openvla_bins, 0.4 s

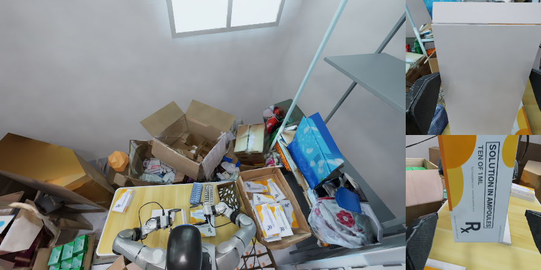R -57 456 885, -97 21 -10, -23 -81 53, 81. L -110 453 855, 98 -19 10, 21 82 -52, 75. Camera 1125, -3 -67 -74

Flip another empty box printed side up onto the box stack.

122 133 125 132 131 143 255 128 128 128 128 128 129 202
